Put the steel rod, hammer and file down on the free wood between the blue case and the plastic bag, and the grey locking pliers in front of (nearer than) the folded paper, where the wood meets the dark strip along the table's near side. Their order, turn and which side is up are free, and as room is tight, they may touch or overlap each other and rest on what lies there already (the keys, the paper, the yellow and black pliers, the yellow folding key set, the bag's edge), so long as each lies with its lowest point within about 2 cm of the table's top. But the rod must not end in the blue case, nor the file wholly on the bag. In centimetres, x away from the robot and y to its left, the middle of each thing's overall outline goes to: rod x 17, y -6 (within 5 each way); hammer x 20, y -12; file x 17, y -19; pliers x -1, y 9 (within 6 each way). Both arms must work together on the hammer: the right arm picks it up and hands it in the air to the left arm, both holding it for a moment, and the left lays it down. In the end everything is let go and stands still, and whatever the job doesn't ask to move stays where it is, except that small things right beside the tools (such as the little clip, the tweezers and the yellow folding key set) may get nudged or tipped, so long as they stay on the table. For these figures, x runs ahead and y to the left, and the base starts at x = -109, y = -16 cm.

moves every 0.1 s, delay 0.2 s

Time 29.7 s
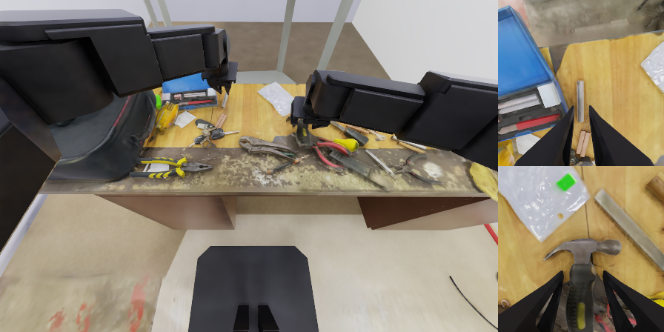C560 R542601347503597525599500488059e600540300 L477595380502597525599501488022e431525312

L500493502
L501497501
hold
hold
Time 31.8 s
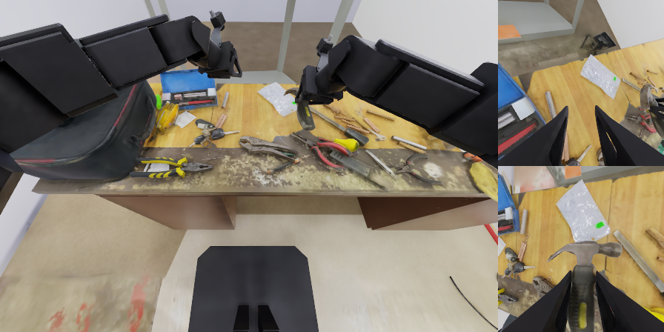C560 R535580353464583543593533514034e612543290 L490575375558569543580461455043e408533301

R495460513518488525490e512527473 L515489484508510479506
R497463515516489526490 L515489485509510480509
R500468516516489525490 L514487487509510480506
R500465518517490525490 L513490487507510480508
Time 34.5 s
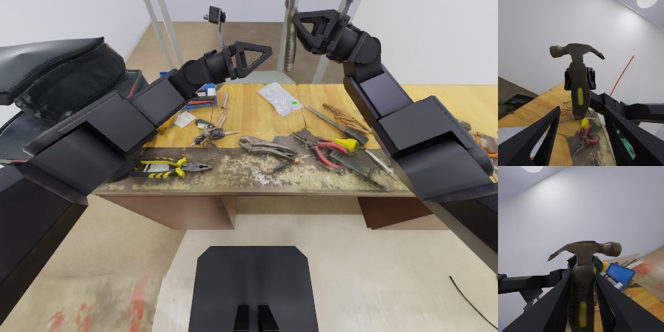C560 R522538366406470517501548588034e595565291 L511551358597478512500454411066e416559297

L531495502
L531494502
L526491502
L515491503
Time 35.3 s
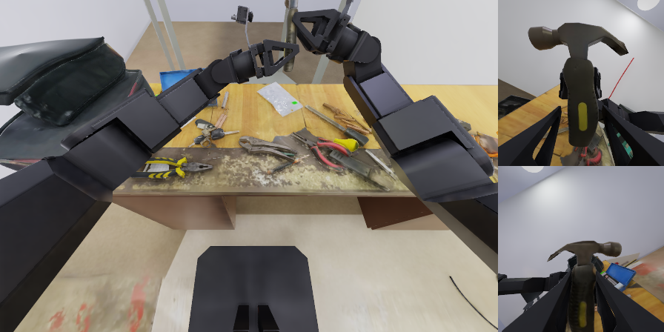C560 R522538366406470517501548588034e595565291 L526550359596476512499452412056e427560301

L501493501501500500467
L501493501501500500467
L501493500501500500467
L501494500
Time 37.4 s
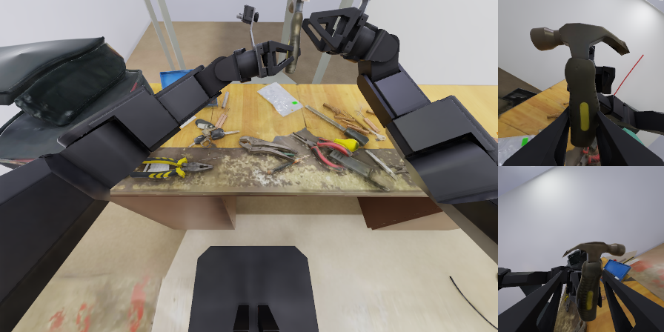C560 R534542363403483518508547588054e604562287 L525556363597492522514445418034e423558300

R528549493492504461493 L485510495488490522490
R528545493493504461500 L487509497488489523490
R529539495494505462493e517481493 L488511498487489523490
R529541494494505462500e512485495 L487513500487489523490e503482509
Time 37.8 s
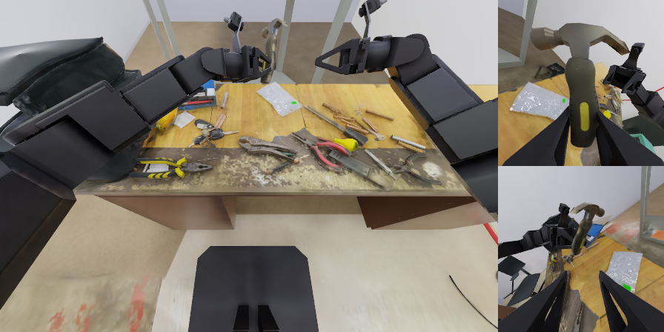C560 R543563362410537523539544581045e615554281 L512568369584534542554442439034e413551299

R528543494493505463494 L485516502487488523490e510482512
R530542493493505462500 L484518506488487524490
R530538494493505464495 L489516506487489525490
R527538493493504466500 L489517509487488525490
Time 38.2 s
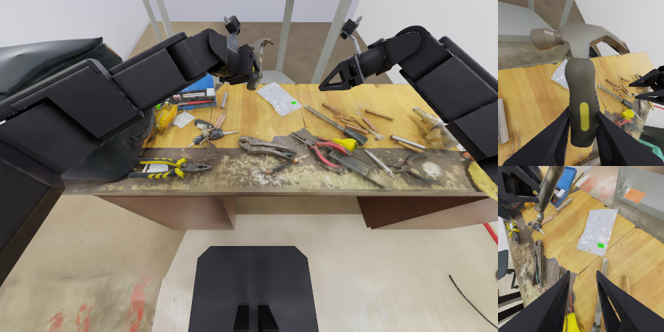C560 R552577360439576523560526575038e618549281 L503576371560566545580452463034e415544302

R521530496495503474500 L483521514487485526490
R513522496496502483500e498484509 L476525516487483526490
R505512499498502492500e500483507 L479526516489486522490e542486514
R506505499499501496500 L483529513491489519490
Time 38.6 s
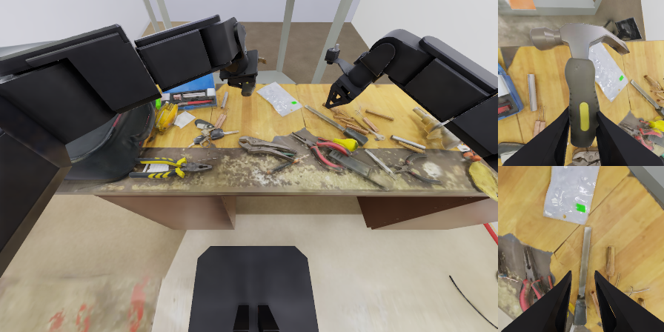C560 R562590358477596518570504571034e618544284 L498584372525590535597478486034e427533310

R507503499 L488533508494492511490
R508505499 L491532507498495506490
R508504499e503488500 L494528504500497502490
R508504499e504485501 L496527500
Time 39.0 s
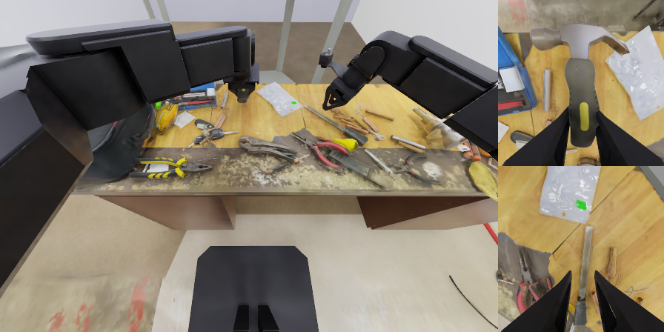C560 R561591358481597518569501572034e617540286 L493594375502596527600499499034e440530313

R511502500500502497500 L499520497
R506501501 L501514498
R501502500 L500508500
R501502500e501493501 L500505501
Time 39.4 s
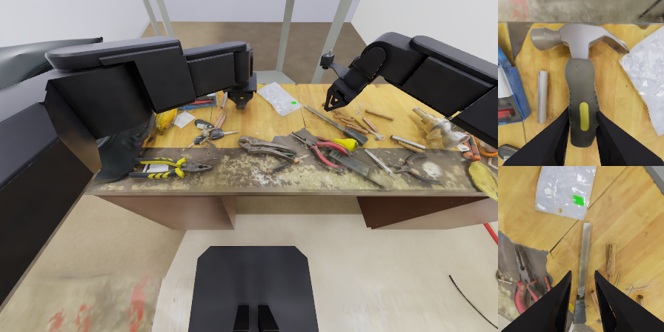C560 R562591358482597517571501571034e618537287 L492602376500596526600500501034e441534313

R501502499e501493501 L500505500
R502500499 L500505500
R500498501 L500504499
L500504499
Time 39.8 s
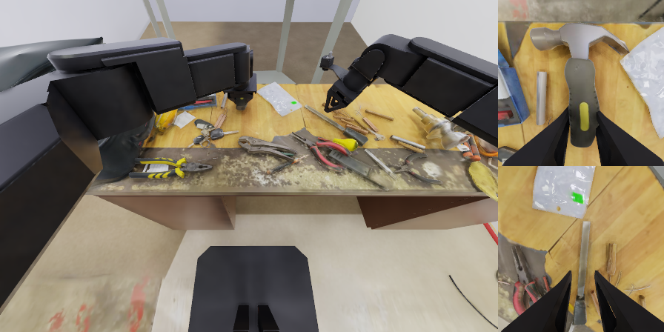C560 R563592358483597517571500570034e618536287 L492602376500596527600500501034e441535313

L501504499
L501503499
hold
hold
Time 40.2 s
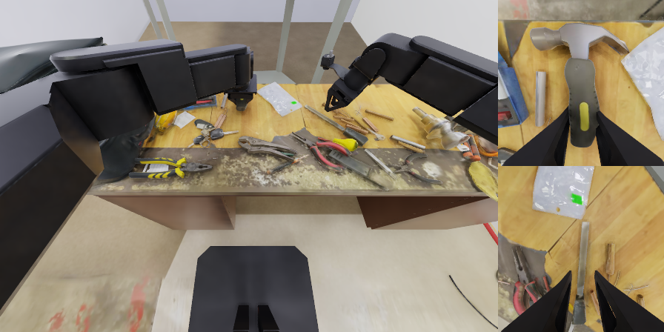C560 R563592358482597517571500570034e618536287 L492603376500596526600500501034e442535313

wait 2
L500499500500500500514
L500499500500500500514
L500495500500500500513
L499493500
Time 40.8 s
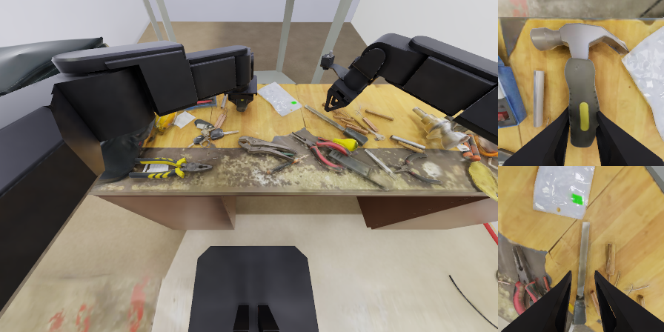C560 R562592358482597517571500570034e618536287 L492603376500596527600500501038e442535313

L499481500
L500471499500502500500
L505469492500511501500
L504475485499518502500
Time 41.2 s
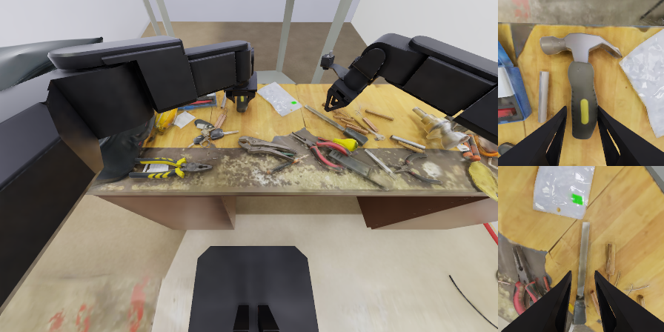C560 R562592358482597517571500570034e618536287 L492599376500596527600500502045e441533313

L506490472498528503505
L508500464498535503505
L509505459498537504505e474498494
L508504459498538504500e479497494
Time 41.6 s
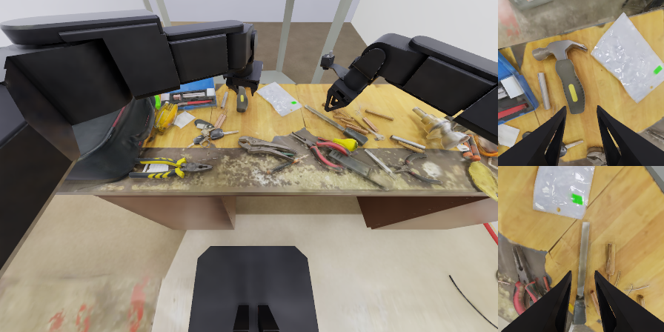C560 R562592358482597517571500570034e618536287 L497590368509597524594500466049e434526313

L511504457497538503500
L509505458497537504500
L508502462498537504505
L507503462498537504505
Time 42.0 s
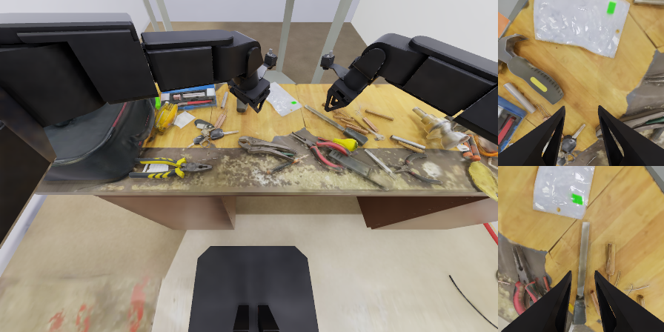C560 R562592358482597517571500570034e618536287 L502591355516597517567502426051e428525311

L506504462498537504505
L506505463498537504500
L507504465498535504500
L509503466498533504500
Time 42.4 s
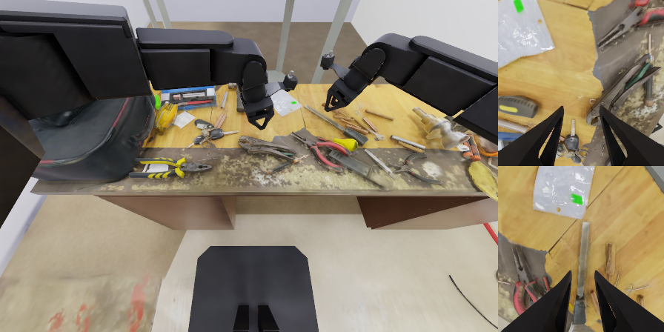C560 R562592358482597517571500570034e618536287 L507591340518598505518502402056e428522311

L509503473499525503500
L506503481500517503500
L500503490500508502500
L499502495500503502500e501503500
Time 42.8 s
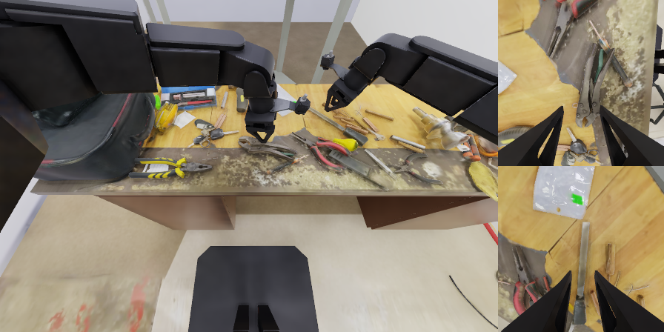C560 R563592358482597517571500570034e618536287 L510592329516599497478501402056e432519312

L498502496
L499503495
L500503495
L499503495
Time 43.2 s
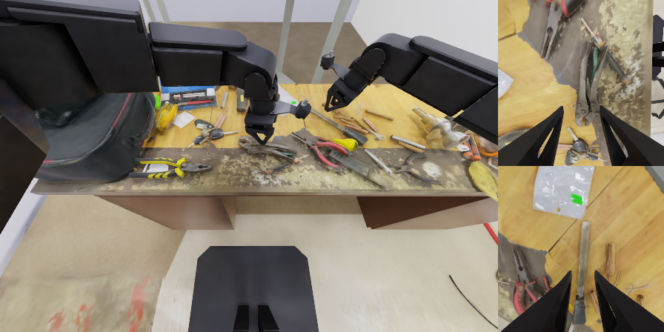C560 R563592358482597517571500570034e618536287 L510592329514599498474501403056e432519313

L499503495
L499503496
L499503498
L499502499
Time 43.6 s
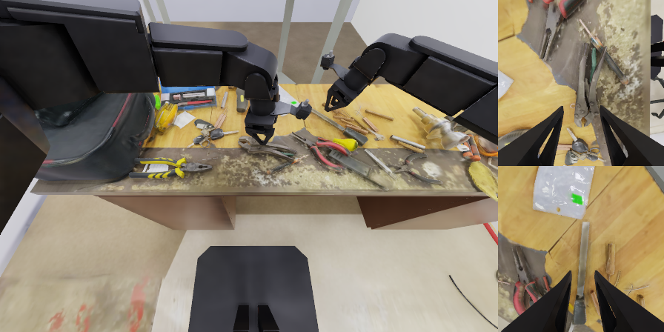C560 R563592358482597517571500570034e618536287 L510592328514599497474501404056e432519313

hold
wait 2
R500505501500502500500 L501503497499502500500
R500509503500504500500 L503505494499505499500
R499519502500505500500 L504514494500505499500
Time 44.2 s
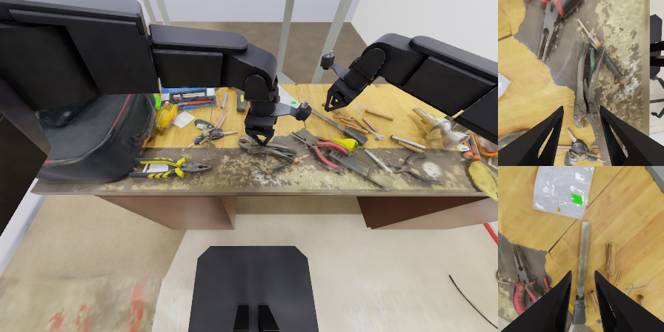C560 R563592358482597518571500570034e618536287 L510592327514599497473501404056e433520313

R498527502500505500500 L504521495500505500500
R499530497 L503524496499503500500
R498529496497500499500 L501524500
R496521498e494504504 L498516505
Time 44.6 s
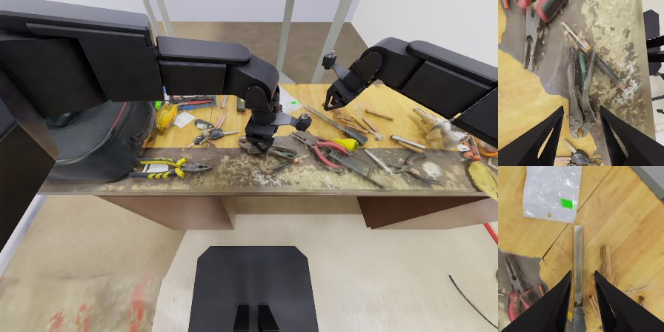C560 R564595360483596522576499565034e618537287 L512597324515599495465500406056e433523313

R496516499e495502504 L498510505
R497512498 L499504505
R496508500 L499503504
R496506500 L499503504
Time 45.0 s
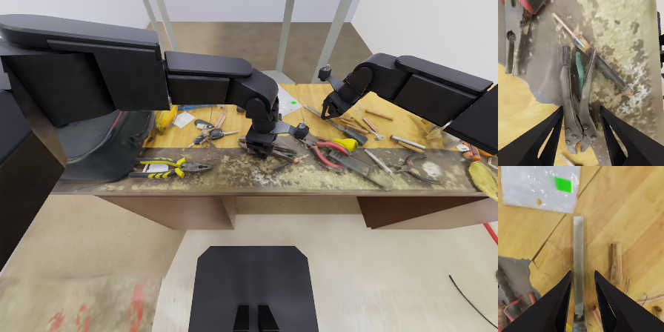C560 R564601359484597520576499565034e617538287 L512602323515599494465500406056e435527313

R496506500 L499503504
R496505500 L499502504
R496505501 L499502503
R496505501 L500501502
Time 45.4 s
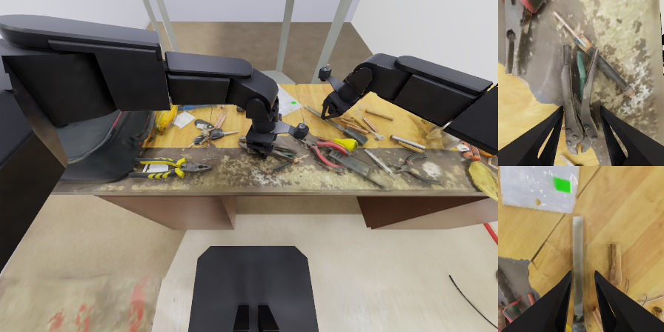C560 R564602359484597520576499565034e617538287 L512603324515599495465500406056e435527313

R496506500
R496503500
R498502500
R500502500
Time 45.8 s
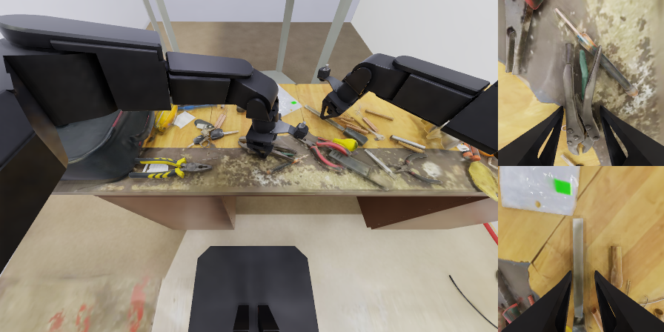C560 R563602360484597520576499565034e616539288 L512603324514599495465500406056e435527313

R500502499
R499502499
R499502499
R499502499
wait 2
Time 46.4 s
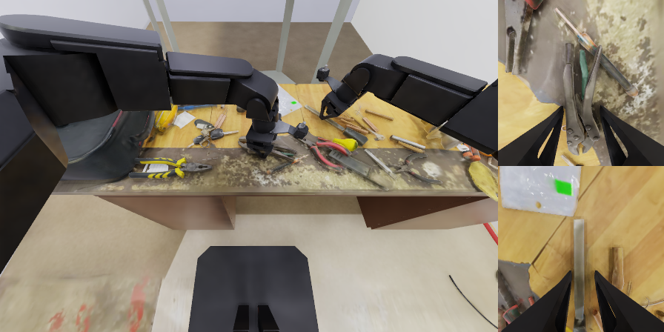C560 R563602360484597520576499565034e616539288 L512603324514599495465500406056e435527313

hold
hold
R500500500500500500466 L500500500500500500460
R500500500500500500466 L500500500500500500460
R500500500500500500481 L500500500500500500460
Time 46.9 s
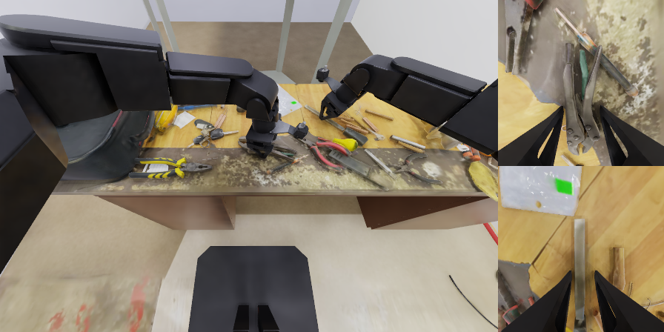C560 R563603359484597520576500565020e616539288 L512603324514599495466500406044e435527313

R500500500500500500487 L500500500500500500462
R500500500500500500487 L500499500500500500462
R500500500500500500487 L500500500500500500462
R500496500 L500495500
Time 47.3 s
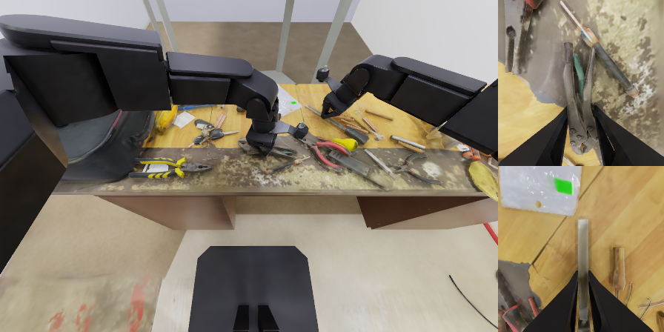C560 R563603359484597520576500565015e616539288 L512603324514599495465500406039e435527313

R500492500 L500491500
R499482501 L496483500
R499472502 L492475500
R488467507502504501490 L474470503501498499490
R476462515504509501490 L458471505502496499490
R456468521504513502490 L444479504501495499490
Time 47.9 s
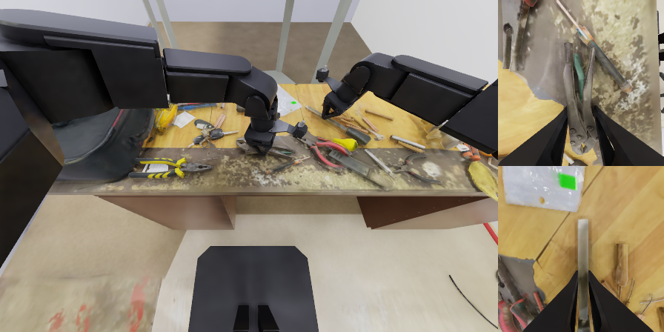C560 R563601358485597517578501563015e615539289 L509601324512599494466498406039e432525312

R437476524503514502490 L441484502501495498490
R429482525503514502490e447495539 L439487502501495498490e443497472
R435485528503517501490e442491537 L438489503502496499490e445498469
R446489529502520499490 L440491504502495498490
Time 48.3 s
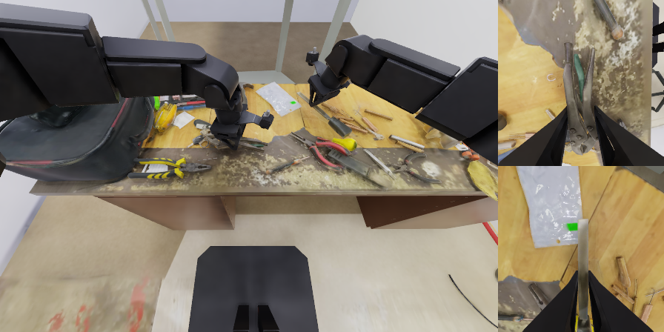C560 R547594365488597521590501543015e605539297 L487596325512599494473498404039e414520306

R445493529501520499490 L440495501501495499490
R450497526501517499490 L442496501501495498490
R457498525502516499490 L444497503502495498490
R478507519502511499490 L457505504501495499490
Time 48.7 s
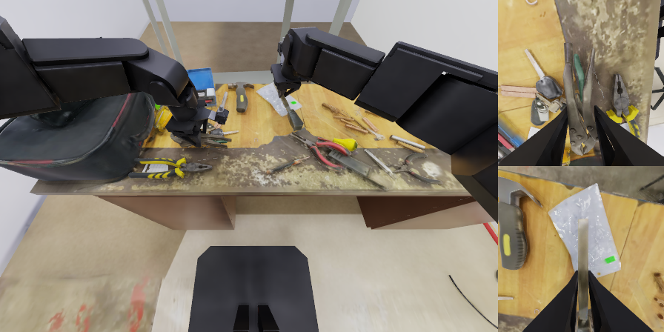C560 R520593375495597523599502515015e578539309 L459595326512599496479499402039e395520293

R492515513501506499490 L469512505501495499490
R502518507500504499490 L486515505501497499490e493515492
R507520504500503499490 L497514503
R505515501 L501507504
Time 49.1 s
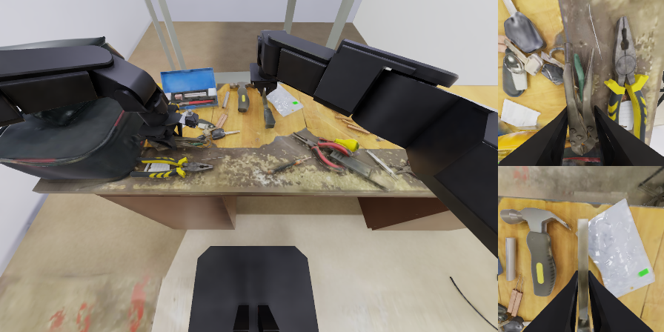C560 R512597380498597526600501506015e564540312 L446600327512599497483499402039e387521286

R500506500 L501501504
R498498502e499495502 L501500504
R499498502e499494502 L501500503
R501497501 L501500502
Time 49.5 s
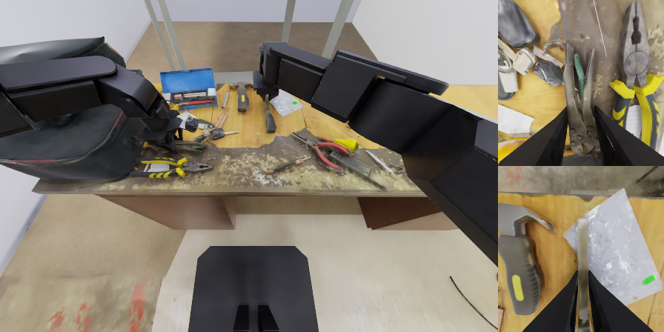C560 R514602380498597526600501503015e563542312 L445603327513599498483500401039e387524285

R502497502
R502497502 L501500502
R502498502
hold
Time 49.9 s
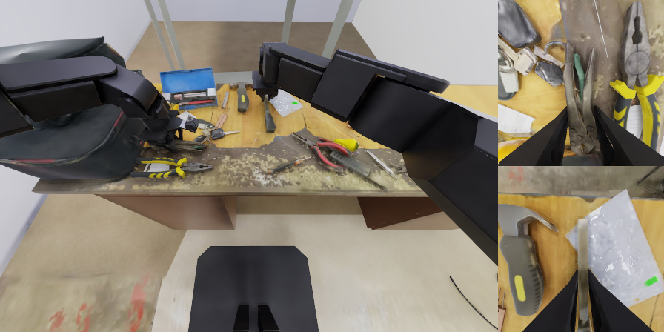C560 R514602380499597526600500504015e563542312 L445603327513599498483500401039e387524285

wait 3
R501499500 L500499500
R500498500 L499498500
R499498500500500500514 L499498500500500500514
R499498500500500501513 L499498500500500500514
R499495500500500501512 L499496500500500500514
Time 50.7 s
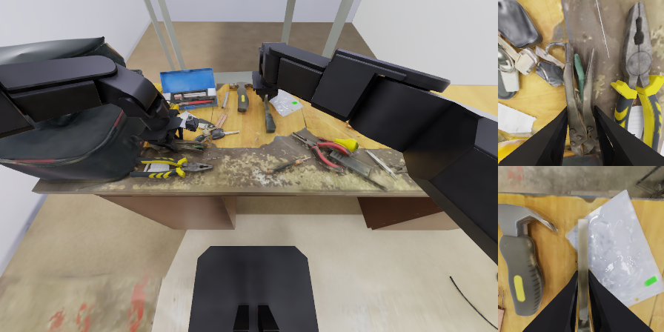C560 R514602380499597526600500504015e563541312 L445603327513599498484500401039e387524285

R499492500 L500494499500500500505
R498481500 L500485500
R497470501 L501476499
R502458497502498501528 L504464498501501500509
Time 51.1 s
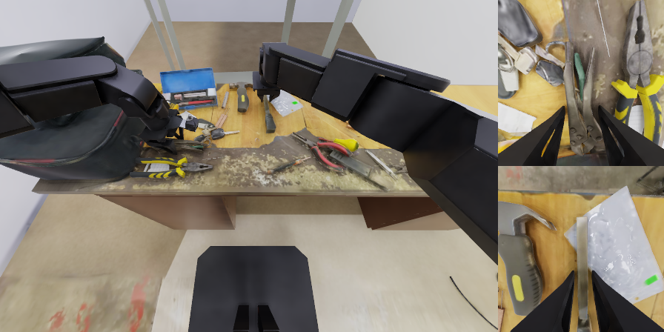C560 R514602379499597524600500503026e564540312 L445603327513599497484499401051e387523285

R510455491502499500528 L508457495501501500509
R520458481503498500528 L515457486501502499511
R523461474503497501514 L519460479501502500507
R518469476503496501508e537474494 L518469478
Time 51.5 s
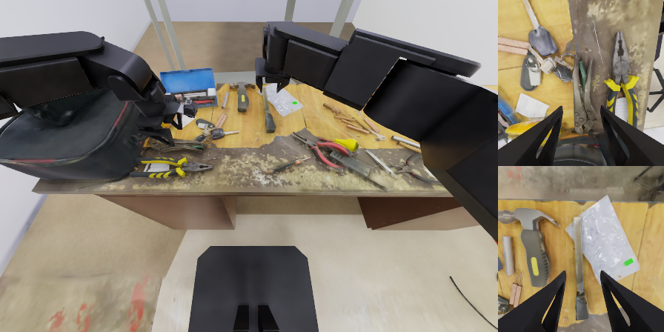C560 R517590376500597523600500502055e569534312 L448591328513599498486500401060e387518285

R511476484503497500500e524473496 L514477482501504499500
R503482492503497499500 L506488488
R498491496502497500500 L501493492
R499497498 L499495494
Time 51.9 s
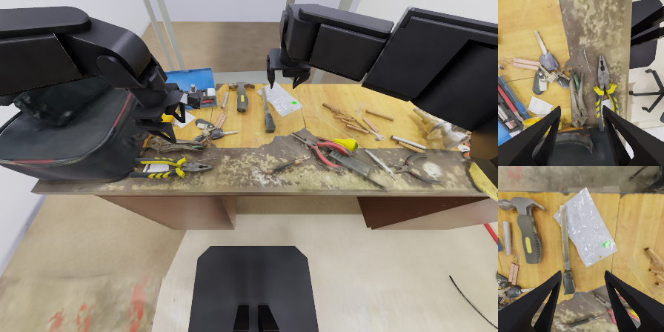C560 R525580369499597524600500503065e581527311 L455581323514599499484502401064e386513285

R500497499 L499495494
R500496499 L499497497
R500496499 L500499498
R499496499
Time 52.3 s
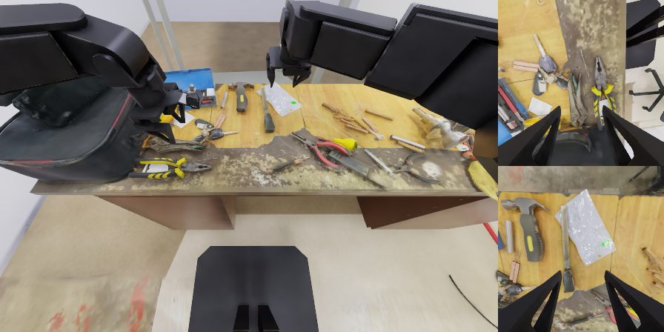C560 R524580368499597524600500504065e582526311 L454580322514599499484501401064e386512284

R500497500
R500497501
R501498501
R500498501
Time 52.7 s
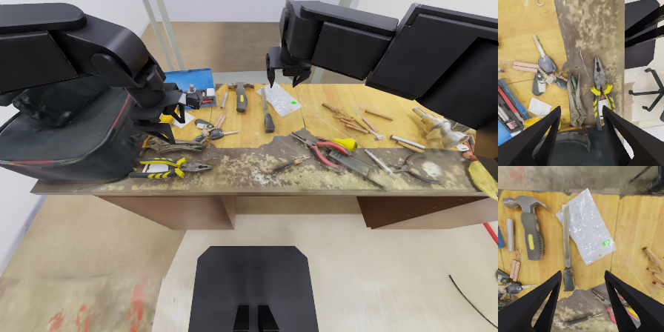C560 R524580368499597525600500505065e582526311 L454580321514599499484501401064e386512284

hold
hold
hold
hold
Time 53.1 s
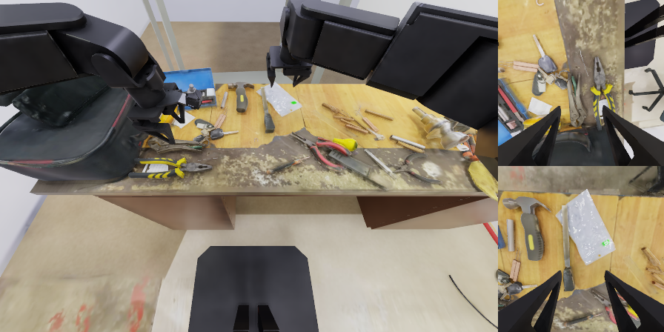C560 R524580368499597525600500504065e582526311 L454580321514599499484501401064e386512284

hold
hold
hold
hold
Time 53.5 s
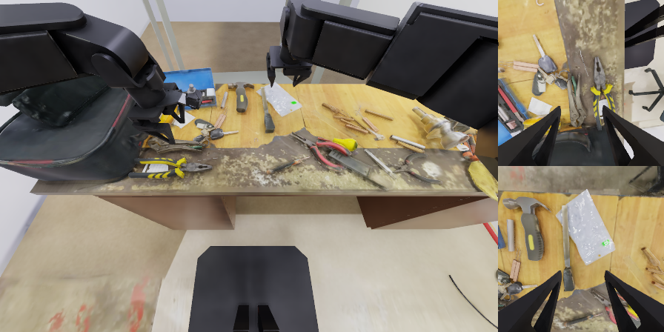C560 R524580368499597525600500504065e582526311 L454580321514599499484501401064e386512284

hold
hold
hold
hold
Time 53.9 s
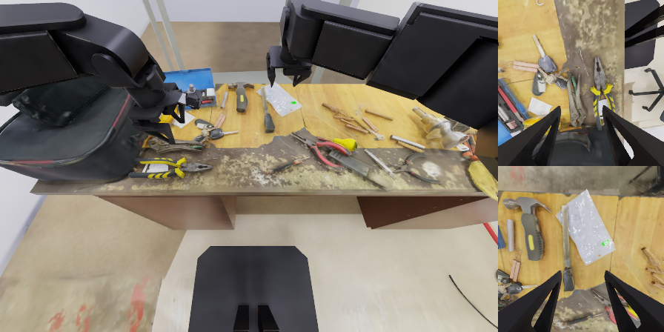C560 R524580368499597525600500504065e582526311 L454580321514599499484501401064e386512284

done
